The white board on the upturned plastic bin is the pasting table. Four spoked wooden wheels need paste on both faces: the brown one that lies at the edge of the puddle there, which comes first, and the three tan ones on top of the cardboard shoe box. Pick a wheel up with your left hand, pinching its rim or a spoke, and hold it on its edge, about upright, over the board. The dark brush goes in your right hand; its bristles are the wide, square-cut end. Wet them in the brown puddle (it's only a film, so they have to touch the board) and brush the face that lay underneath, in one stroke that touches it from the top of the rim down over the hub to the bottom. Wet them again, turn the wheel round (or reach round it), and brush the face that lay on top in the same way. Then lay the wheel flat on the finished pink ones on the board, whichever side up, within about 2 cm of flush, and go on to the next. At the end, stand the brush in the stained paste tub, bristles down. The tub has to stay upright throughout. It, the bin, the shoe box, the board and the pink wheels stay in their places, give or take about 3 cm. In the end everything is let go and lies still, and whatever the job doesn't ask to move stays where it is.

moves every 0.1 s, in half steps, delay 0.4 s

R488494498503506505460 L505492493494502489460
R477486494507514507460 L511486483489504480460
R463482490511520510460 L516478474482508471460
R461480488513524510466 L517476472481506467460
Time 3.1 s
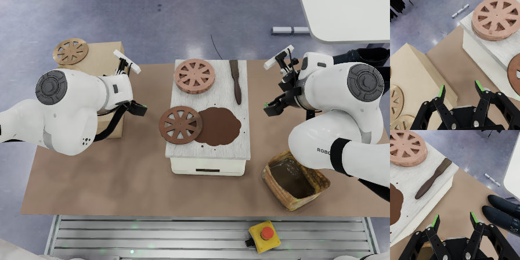C562 R554681372480585550577482561087e605577246 L445686373519586547586508450087e395580248

R459480489514526512476 L519476473481508465469
R461482490512526512485 L519478473481508467478
R461482490513526510495 L521478473481508467487
R459482491515526510500 L520478477481508467500
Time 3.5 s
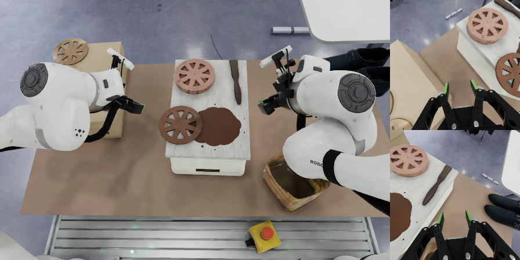C562 R548678371481581556585484551062e601578242 L447683370534586539585490448062e388581247

R461484492513524510500 L518480475481506465500
R467488493511522510500 L518482475481506465500
R472490498509518508500 L518482475483506465500
R476494496509516506500 L518482477483508467500
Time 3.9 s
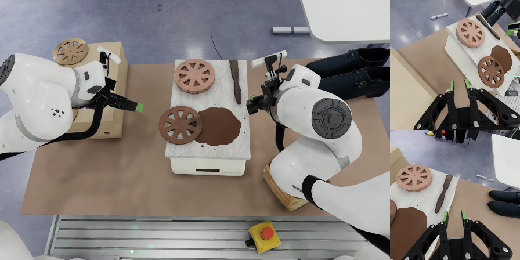C562 R539674369485573566594489533042e589581234 L451679364556579525577463448035e376583247

R482494497507512507500 L518484477483508467500
R484494497505510505500 L515486480485506469500
R492498501502506502500 L510492487491502480500
R494498501502506500500 L510492489492502485500
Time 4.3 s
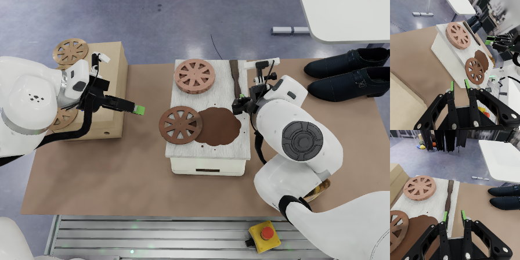C562 R532672367491567574598494518042e578586226 L455675359575566512562438452035e369586249

R492496499504506503500 L510492487490504484500
R492498499 L506494491494504487500
R494498499502504502500 L505494495496502489500
R494496501501506504500 L509494491492502487500
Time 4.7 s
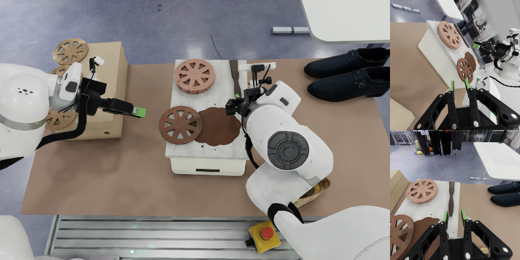C562 R529671367493565576599496512042e573590222 L457673355585552504548423458035e364587252

R492498499 L507496493496502489500
R492498497502506500500 L505498495496502489500
R492498499504508503500 L508494491492502487500
R494498501 L505498495496502489500
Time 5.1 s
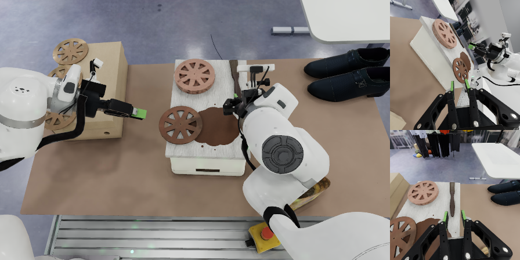C562 R528670366494563577600498509042e571592220 L458672353590544499540417461035e363588254

hold
hold
hold
hold
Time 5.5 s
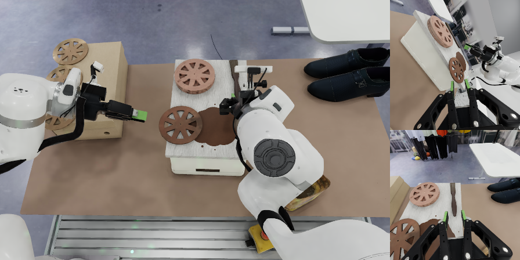C562 R526670366496562579600500505042e569594218 L460671351593536496532412465035e362589256

hold
R498508510 L506512499492498497500
R499516520 L510524500483494491500
R497522530 L516536499476494486500
R497522532 L518538501474492484500
R496520526 L522530501478494486500
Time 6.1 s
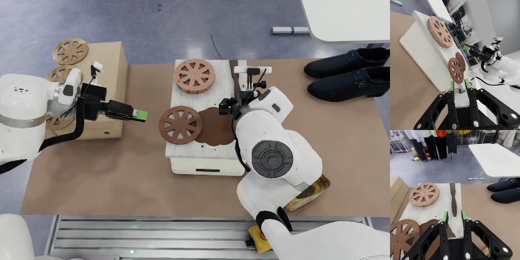C562 R526670366497562579600500504042e567594219 L460671351594535496531411466035e362589257

R497518520 L526520500482496489500
R496510510 L516506501491498492500
R497508508 L512504502495498495500
R496508510 L514498500493498495500
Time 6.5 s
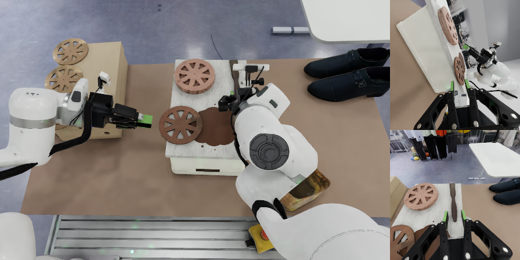C562 R526674372497562579600500504042e563594225 L463678350597525496524404483035e366588265

R498508510 L512502498492500497500
R498506510 L510502500494500499500
R497508508 L508500499494498497500
R497506506 L509500497
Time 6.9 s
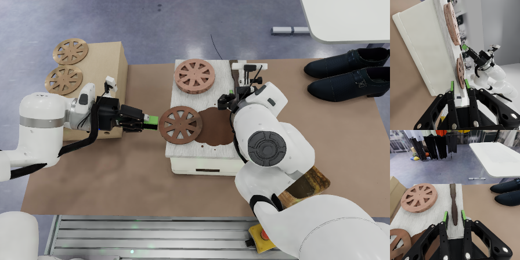C562 R526676374497562579600500504042e561594228 L467680351598520496519402491035e369587270

R499506506 L509502497496500497500
R499506506 L510502500494500497500
R498510510 L514502498492500497500
R498508512 L514502500494500497500
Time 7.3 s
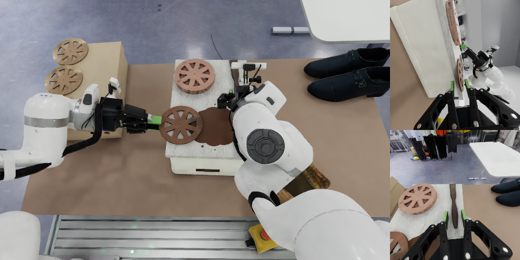C562 R525678376497562579600500504042e560594230 L469680350598518496518402495035e370587272

R497506508 L506500501
R498502502
hold
hold
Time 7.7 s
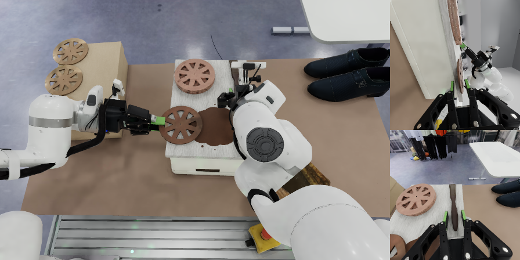C562 R526679377497562579600500504042e558594232 L472681350599516496516401498035e372587274

hold
R498502500500498500460 L500500498500500500464
R498502500500498500460 L500500498500500500464
R502502500500500500460 L500498498500500500467
R502500502500500500470 L500498500500500500476
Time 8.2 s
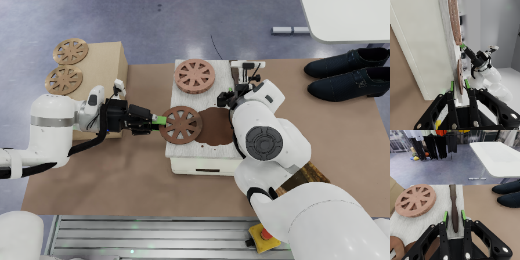C562 R525679378497562579600500504042e558594233 L472681351599516496516401499035e372587274

R500500500500500500479 L500498500500500500485
R500500500500500500480 L500502500500500502492
R498480498498500500480 L500482500500498502492
R499458496 L500464500500498502492
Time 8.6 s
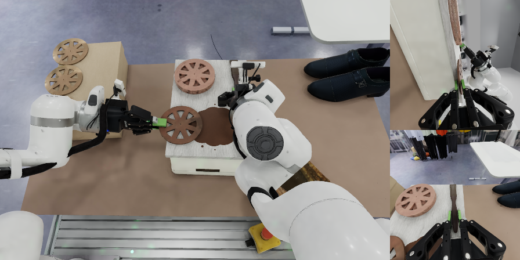C562 R525679378496562579600500505021e558594233 L472680350599515496515401499011e372587274

R490432476488496500490 L500442502496498499493
R485424457478494500490 L499434506492496499494
R481440444469494501490 L505446519482488497494
R481458442467494501490 L508466528472480498494
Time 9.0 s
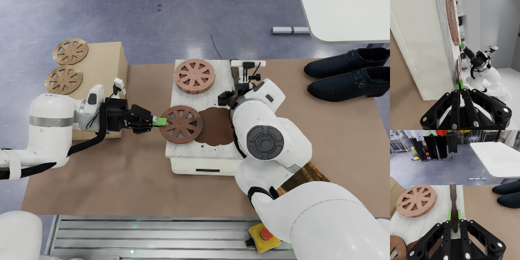C562 R525677378496562579600500505020e561593232 L473678351599516496516401499006e371587272

R479472440467494501490 L513486530468478497494
R479472440467494501490 L515486533470478497494
R477472440465494501490 L511486534470478495494
R478474438464492500490 L511486534470478495494
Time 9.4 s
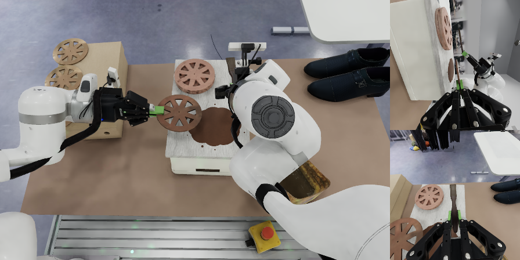C562 R522664369493573568600501508020e576586227 L473667354599515502514402511006e365588265

R481472440462492500490 L513486534470480495494
R483472443462492498490 L513488534470480497494
R484474447462494496490 L515486533470480497494
R488474451460494496490 L518484529468480497494
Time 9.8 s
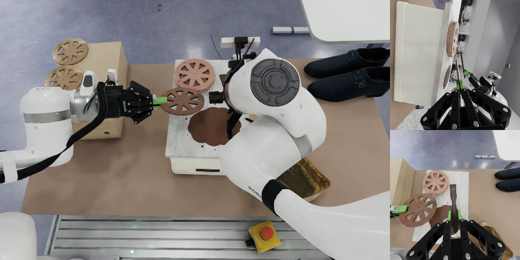C562 R517659356491587548599504511020e586583227 L475665360598514515508407536006e366588265

R492474458461494494490 L520484526468484497494
R494474463461494492490 L520484526468486499494
R497476469465494490490 L521480524466486499494
R502478474465494490490 L523478520466486497494
